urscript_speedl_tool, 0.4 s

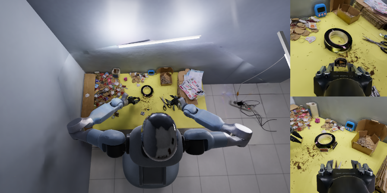R 214 1282 445, -44 67 59, 79 -1 61, 56. L -68 1358 453, 56 74 38, 72 -20 -66, 40. Camera 1408, 0 94 33, 100 0 0

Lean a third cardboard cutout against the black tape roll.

speedl(in_tool([0.000, 0.000, 0.000, 0.00, 0.00, 0.00]), a=5) # right
rq_move(117) # right
speedl(in_tool([0.030, -0.041, 0.025, -0.10, 0.10, 0.36]), a=5) # left
rq_move(184) # left
